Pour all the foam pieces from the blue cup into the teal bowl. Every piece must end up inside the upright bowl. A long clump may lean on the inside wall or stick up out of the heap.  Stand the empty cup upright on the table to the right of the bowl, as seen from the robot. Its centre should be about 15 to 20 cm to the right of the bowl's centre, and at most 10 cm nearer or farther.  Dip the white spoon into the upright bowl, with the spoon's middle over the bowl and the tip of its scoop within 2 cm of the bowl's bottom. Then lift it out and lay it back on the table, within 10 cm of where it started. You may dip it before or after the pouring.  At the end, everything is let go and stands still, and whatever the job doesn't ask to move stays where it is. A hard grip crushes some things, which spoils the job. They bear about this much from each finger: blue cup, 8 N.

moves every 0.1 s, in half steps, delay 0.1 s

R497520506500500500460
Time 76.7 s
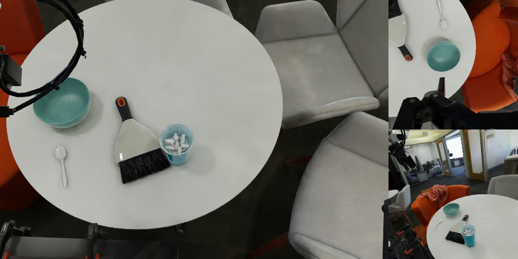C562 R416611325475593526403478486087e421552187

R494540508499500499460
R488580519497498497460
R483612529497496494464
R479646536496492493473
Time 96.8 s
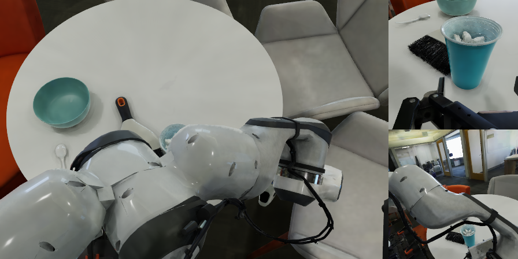C562 R507713341415537538541500591087e482610281

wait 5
R481508506
R464518511
R438528524
R419536536
R420534540504504496500
R429526541506506495500
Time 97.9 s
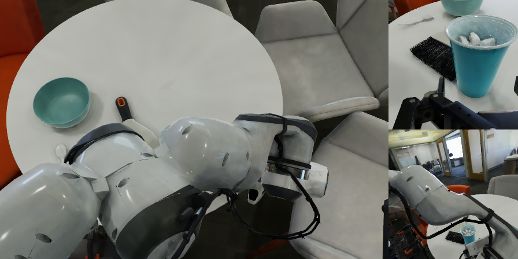C562 R498717343413536535538503592087e480609284

R450514535506508495500
R468504527506510495500
R481500523507510496500
R488498522507510496500
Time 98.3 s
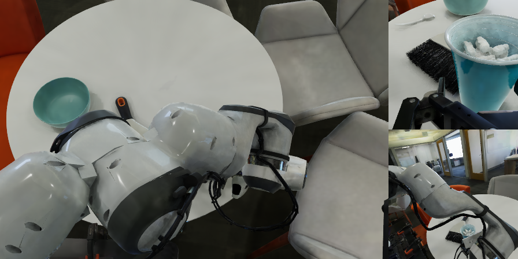C562 R489720346413536533537504593087e476607288

R491500522507510496500
R489504524507510496500
R488504525507510496500
R488506525507508496500
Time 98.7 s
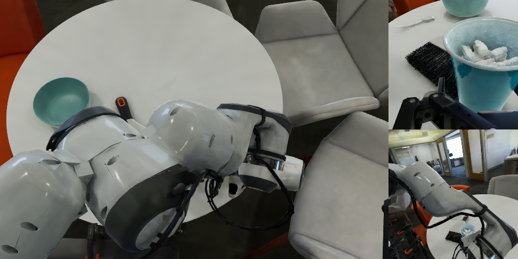C562 R488720347413536534538504592087e476605288

R491504522506508495500
R495502521506508495500
R499502520507508493500
R502500520509508495500
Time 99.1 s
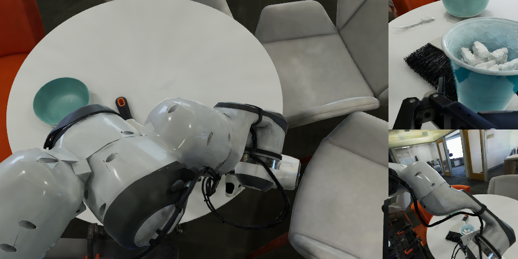C562 R486720347413536534538504593087e475605289

R503500519507508496500
R502500514506508497500
R502500509503506497500
R501500504
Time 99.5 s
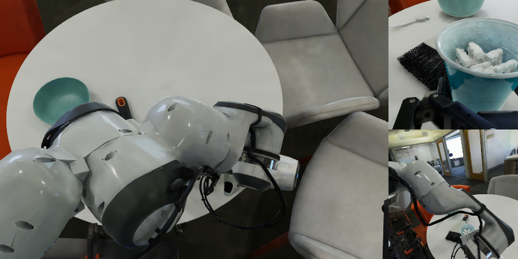C562 R486720349415537537540501592087e475604289

R501498501501502499484
R501498501501500501484
R503498500501500501487
hold
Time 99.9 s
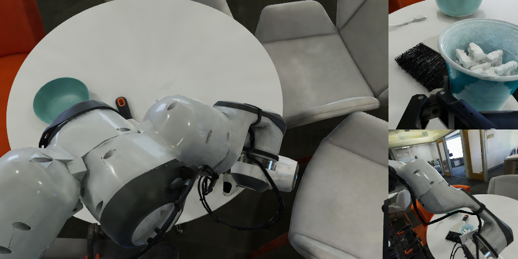C562 R486720350416537539541500591073e475603289

R500496497
R501488499
R501474499
R500460500
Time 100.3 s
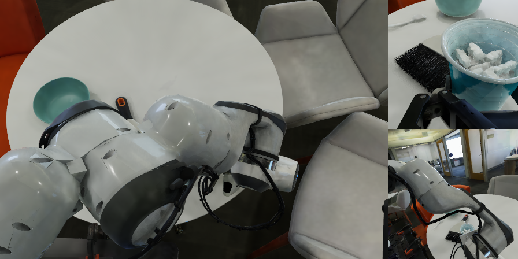C562 R486720350416537539542500591072e475602289

R499448499
R497442497
R496454496
R495468494
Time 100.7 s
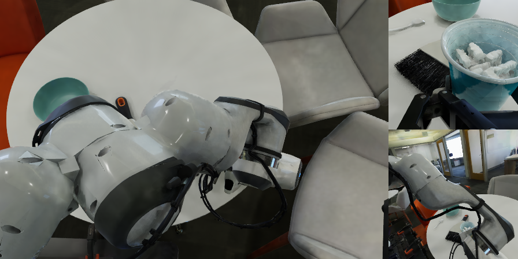C562 R487715350416537540542498591072e474599288

R492482491
R492490491496496504500
R492492491496496504500
R493492493497496503500
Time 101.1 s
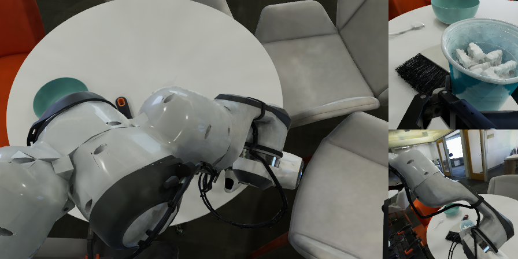C562 R487713350416537540543498590072e474596288

R495492494497496503500
R495492494
R497494494
R500498494
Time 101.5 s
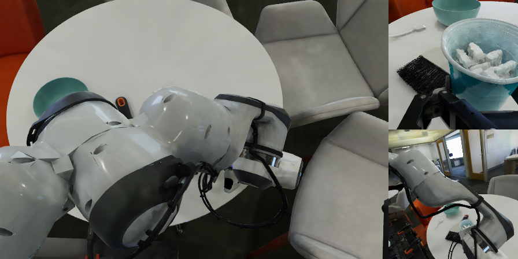C562 R486712350416536540542498591072e474596288

hold
hold
hold
hold
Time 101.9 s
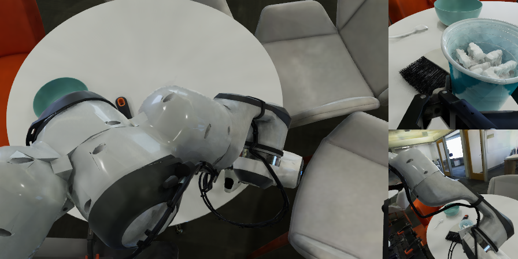C562 R486711350415536539541499591072e474596288

hold
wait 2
R492488510
R486474518501500499500
R464462541507500496500
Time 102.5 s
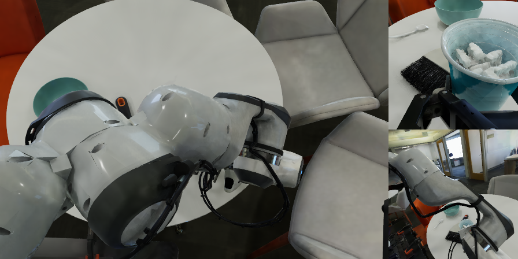C562 R486711350415537538541500591072e473595288

R445452561512502495500
R421452586516504494500
R408458603520508490500
R399470612523510487500
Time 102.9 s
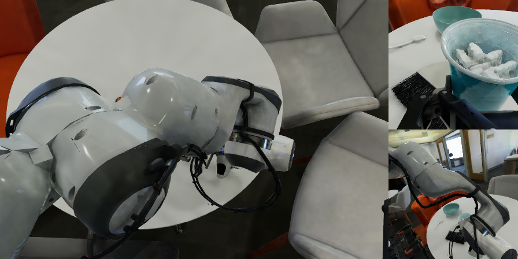C562 R478704358414536537539496592072e469590291

R394478613526510484500
R395486610526512484500
R399490609528512483500
R402494606528512483500
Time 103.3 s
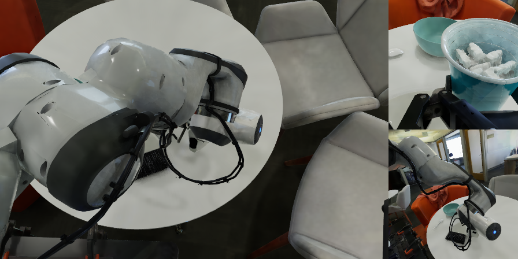C562 R462700376417536542539485591072e461584295

R405496606528510480500
R405498606529510479500
R405500606529510479500
R403502605531508477500
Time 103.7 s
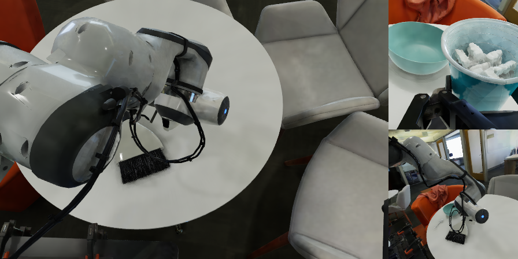C562 R445699392420536548539470587072e453582299

R403506602532506476500
R402508600537504472500
R402512603540502469500
R408516592547498462500
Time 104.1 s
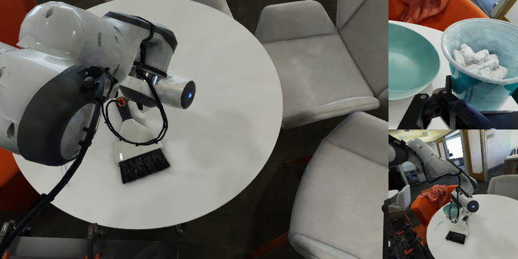C562 R428698407423536553534453582072e446582303

R414522581551494458500
R438526554556488457500
R460528531557486459500
R482526516558486460500
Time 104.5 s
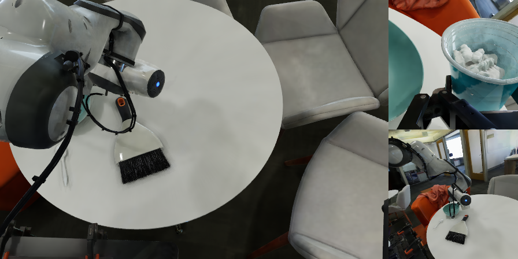C562 R412698416425536556517429569072e439583306

R494524508558488463500
R494518503555488466500
R490512498552488468500
R487504495551488470500
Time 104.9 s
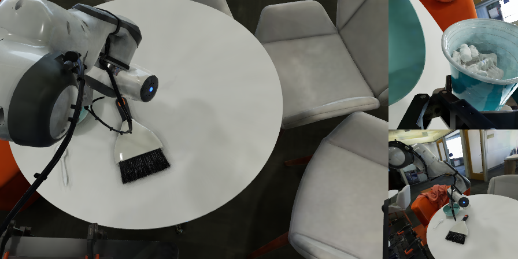C562 R408700417426534557496412548072e438584307

R486498491551488473500
R486492488549490474500
R488490487549490474500
R488486484548492472500
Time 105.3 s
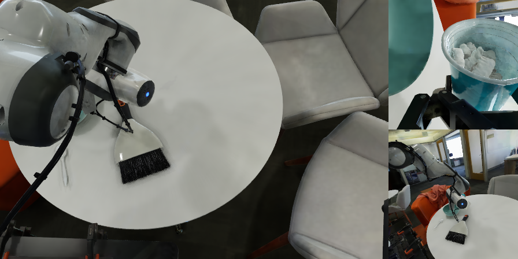C562 R405700415425531558479405525072e438584307

R489482483548492472500
R490480480548492472500
R490480477548492472500
R490480474549492471500
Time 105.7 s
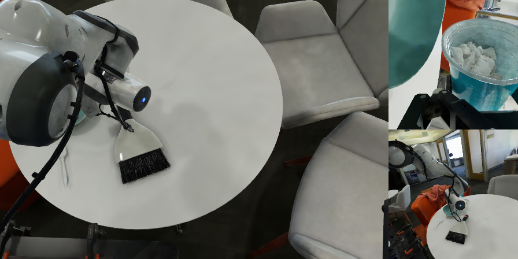C562 R403699413424529558467406504072e438583307

R490482471549494471500
R490482468549494471500
R490482468548494470500
R489482464550492465500
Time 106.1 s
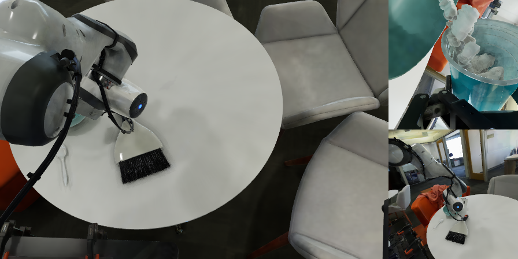C562 R399698409423525559454414477072e437581306

R488480463551492461500
R486482461554492459500
R485482460556492457500
R488486463548492461500
